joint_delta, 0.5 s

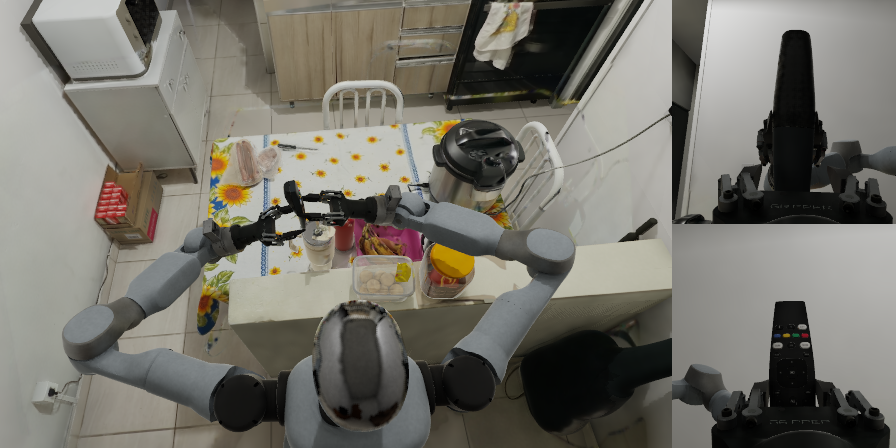R joints -150 -46 104 100 103 25 -43, 430 94 392, -6 95 29, 100 6 1, 45. L joints 145 19 -87 -99 -108 -30 66, 429 98 338, 4 -95 32, -100 -5 -1, 68. Camera -128 30 1229, 51 -2 -86, -7 -100 -2

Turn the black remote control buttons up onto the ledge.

R500500500500500500500487 L505488502515495502528502
